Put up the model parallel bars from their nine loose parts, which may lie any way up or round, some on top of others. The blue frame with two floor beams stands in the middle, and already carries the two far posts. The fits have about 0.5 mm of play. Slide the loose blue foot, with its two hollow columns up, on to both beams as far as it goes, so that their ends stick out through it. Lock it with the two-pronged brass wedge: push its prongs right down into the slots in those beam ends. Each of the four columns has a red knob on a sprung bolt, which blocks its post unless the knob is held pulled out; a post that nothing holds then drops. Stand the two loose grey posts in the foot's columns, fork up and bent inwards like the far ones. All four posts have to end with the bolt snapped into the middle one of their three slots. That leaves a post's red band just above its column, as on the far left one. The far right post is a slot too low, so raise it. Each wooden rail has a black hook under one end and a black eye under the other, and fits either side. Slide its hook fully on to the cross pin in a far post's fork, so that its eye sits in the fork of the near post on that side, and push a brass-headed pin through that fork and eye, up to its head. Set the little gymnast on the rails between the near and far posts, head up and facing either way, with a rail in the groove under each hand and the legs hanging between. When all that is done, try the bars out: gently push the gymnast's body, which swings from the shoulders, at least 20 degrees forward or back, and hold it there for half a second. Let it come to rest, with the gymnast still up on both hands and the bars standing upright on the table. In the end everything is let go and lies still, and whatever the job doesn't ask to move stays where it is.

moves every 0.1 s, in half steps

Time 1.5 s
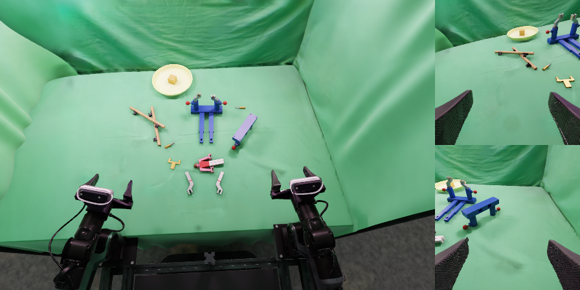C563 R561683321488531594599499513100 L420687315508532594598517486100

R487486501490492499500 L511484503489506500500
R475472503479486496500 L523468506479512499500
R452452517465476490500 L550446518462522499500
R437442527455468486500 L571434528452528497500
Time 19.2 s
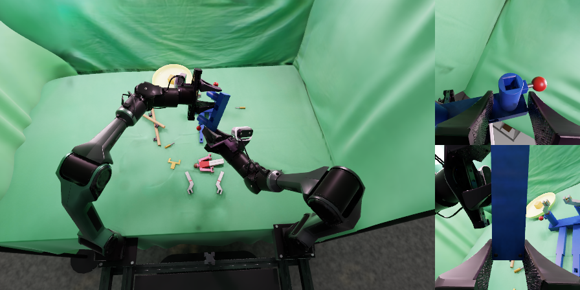C563 R496670352438509578562566542034 L505653370595529515518415549045

L500502500500500500468
L500502500500500500482
L500500500500500500490
L500500500500500500490
L500500500500500500490
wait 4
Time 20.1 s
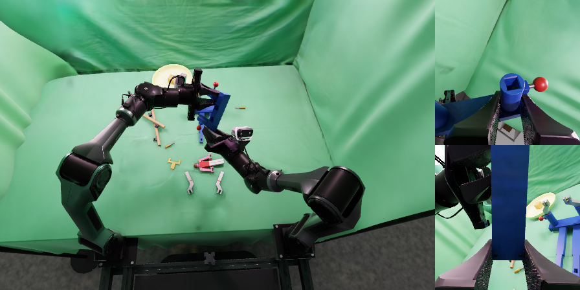C563 R496670352438509578562566542034 L505653370595529515518415549024

R499500499500500500516
R499500499500500500516
R499500499500500500510
L500496497
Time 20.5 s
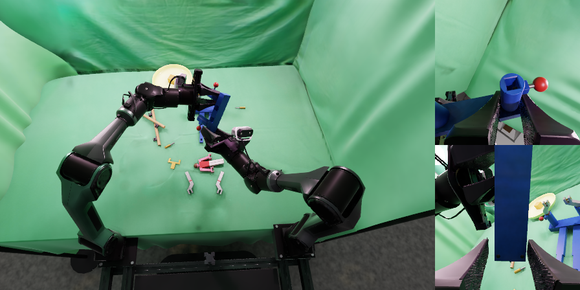C563 R496670352438508578562566542049 L505654370594530515519415549024

L500496497
L500496497
L500496497
L500496497
R508500491 L500494497
R515500482 L500494497
R532500462 L500504503517494506490
R543502447 L500514508531488511490
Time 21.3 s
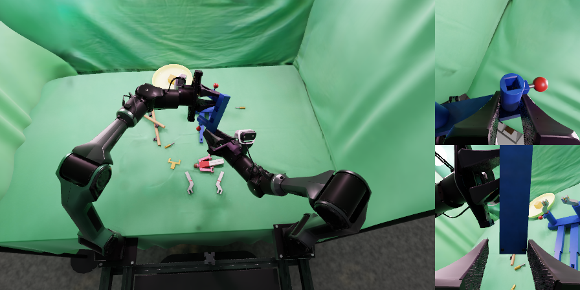C563 R499669348438508578562566543049 L505655370593531518520413546024

R545482457499504493500 L520546517554482528490
R541462473501510487500 L543574522570476543490
R562476488496514468521 L545594514577476559490
R582500497487518451521 L538602504578478569490
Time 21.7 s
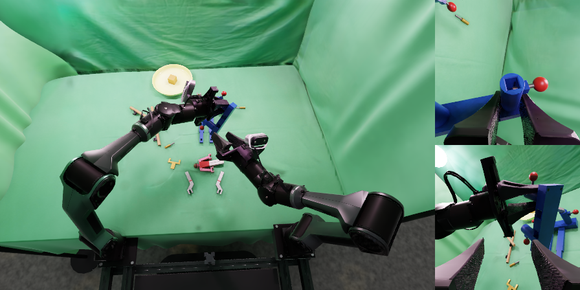C563 R508663343443513581570559540064 L512668372581542541540409514024

R592534498478512439510 L517602494573482577490
R593556494476504434500 L501598490568484582490
R586568490474492435500 L484602482561486589490
R578568484476482439500 L472604475560490596490
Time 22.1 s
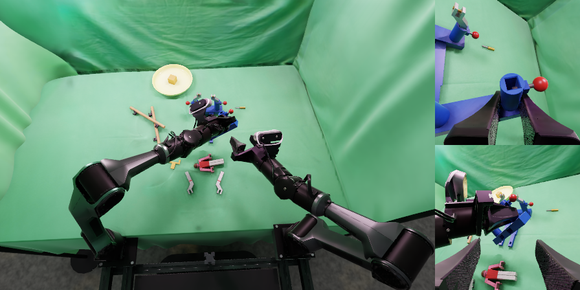C563 R523669343455537581587537531069 L513682368559552562572431490024

R569558481481476448500 L460608466557492599490
R561550481484474456500 L452608464554492596490
R538530487491478472500 L465570479539496566490
R535516493498474482500 L474562486531500548490
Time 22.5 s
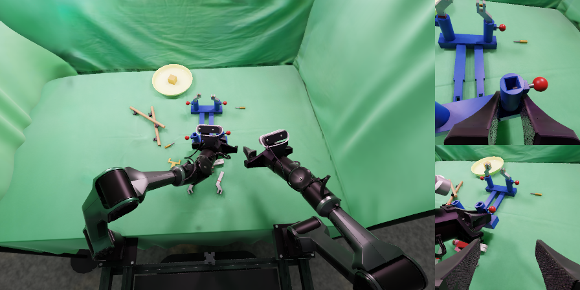C563 R535678341460557572591514539069 L506701361528556578596481480024

R542510497503474483500 L483564489527502538490
R542500500511472483500 L484564493523502528490
R534494500514474489500 L494558494514504517490
R524492501511480494500 L499530501509504506490
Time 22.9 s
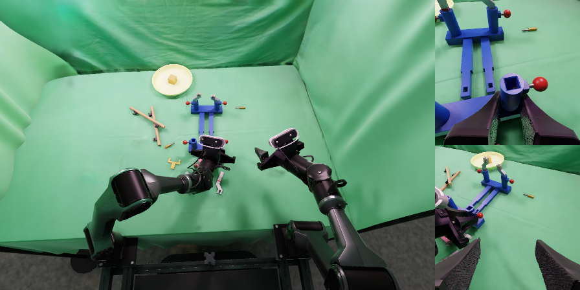C563 R544678342458556571587501550069 L503711359521553582597497477024

R516494501510486499500 L501510504507502501490
R504496499504492501500 L500500506507502501490
R499500499500494503500 L500498506506500503490
R494504497497496506500 L500500506506502503490
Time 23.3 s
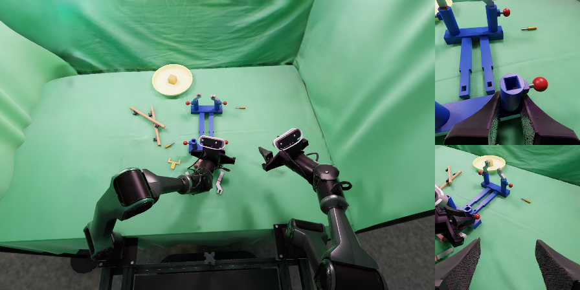C563 R546677343457554572585496553069 L504712359521552583597497477024

R493504496496498507500 L499500504506502503490
R493504496496498507500
R493504496494498506500
R493504496496498504500
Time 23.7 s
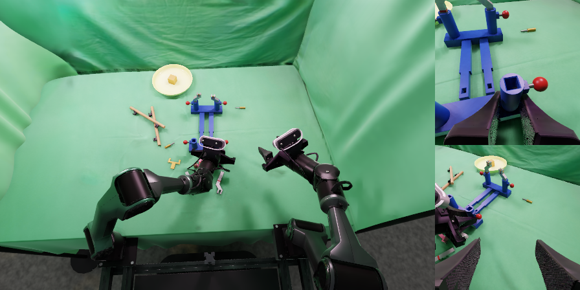C563 R546677342456554572584498554069 L504712359522550584597498476024

R496502499
R499502499
hold
hold
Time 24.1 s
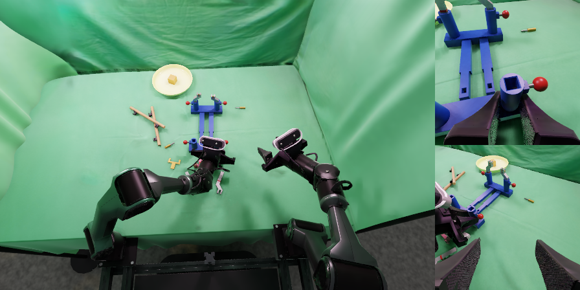C563 R545677342455554571584499554069 L504712359522550584597498476024

hold
L500502506
L500506511
L501504510
L500500508
L501500507
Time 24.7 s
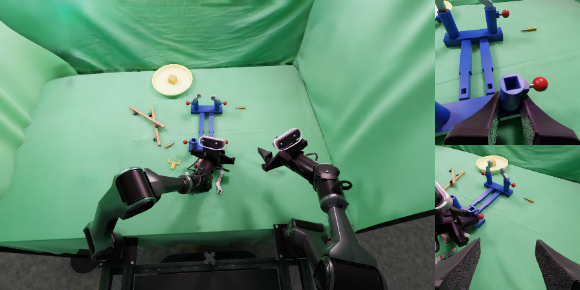C563 R545677342455554571584499554069 L503712360522550584597499476024

L501500504
L501500504
L501500504
L501500504
hold
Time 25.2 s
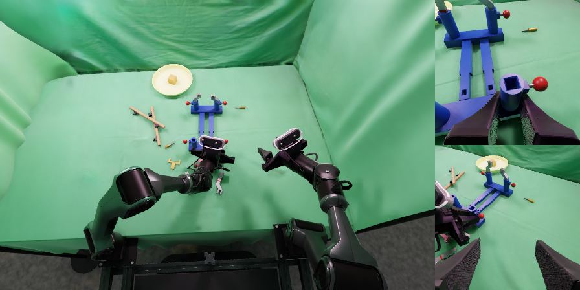C563 R545677342455554571584499554069 L503712360521550584597499476024

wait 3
L503500503
L503500506
L501500510
L500500511
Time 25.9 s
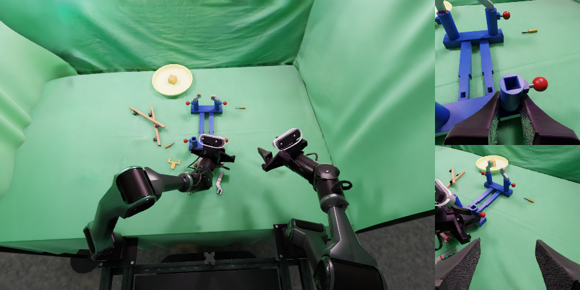C563 R545677342455554571584499554069 L504712362522550584597498476024

L500502508
L500500508
L500500503
hold
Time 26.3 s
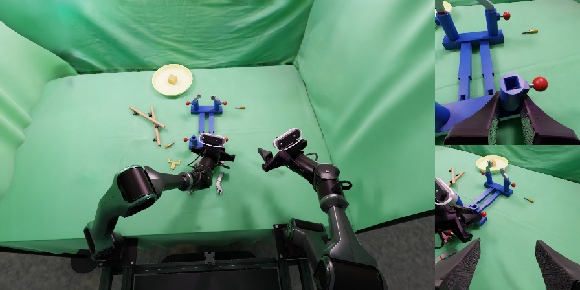C563 R545677342455554571584499554069 L504712363522550584597498476024

hold
L500500511
L500500523
L499498533
L499498535
L500500523
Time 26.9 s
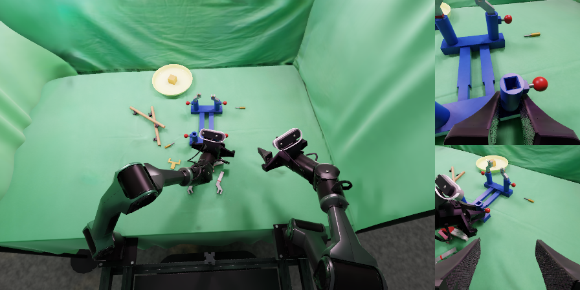C563 R545677342455554571584499554069 L504712367522550584597498476024

L499500521
L500498520
L499498521
L500498514
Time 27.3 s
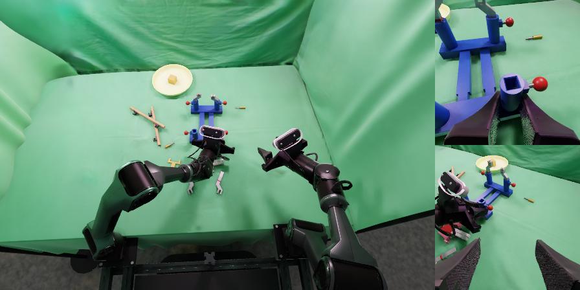C563 R545677342455554571584499554069 L504712370522550584597498476024

L500500514
L500498514
L499498518
L500498517
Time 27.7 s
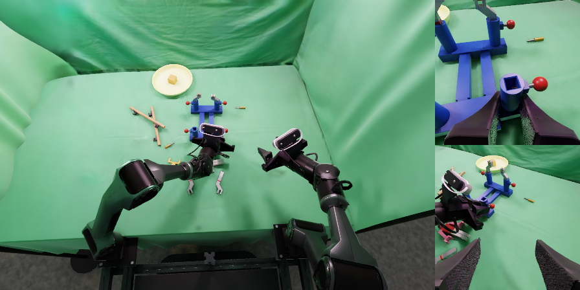C563 R545677342455554571584499554069 L504712373522550584597498476024

L500498511
L500500506
hold
hold
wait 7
